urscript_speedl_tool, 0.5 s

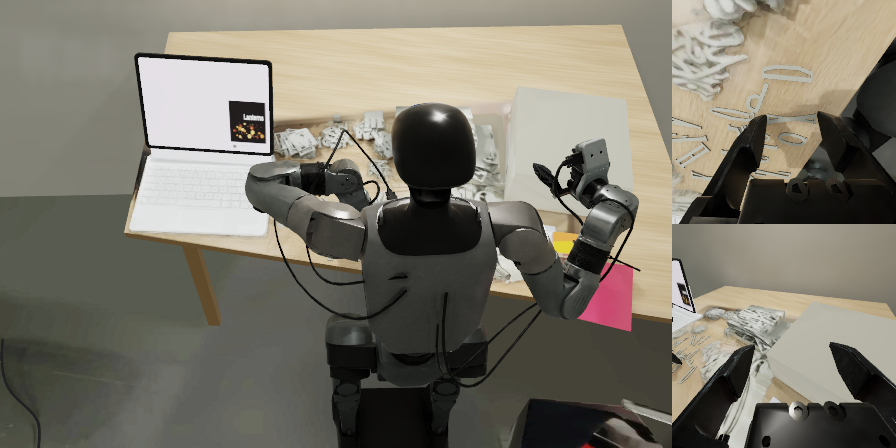R 415 1055 846, -40 28 87, 91 5 40, 82. L 77 1219 758, 24 97 7, 28 0 -96, 51. Camera 1236, 0 83 55, 100 0 0

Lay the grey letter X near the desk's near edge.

speedl(in_tool([0.000, 0.000, 0.000, 0.00, 0.00, 0.00]), a=5) # right
rq_move(0) # right
speedl(in_tool([0.000, 0.000, 0.001, 0.00, 0.00, 0.00]), a=5) # left
rq_move(104) # left
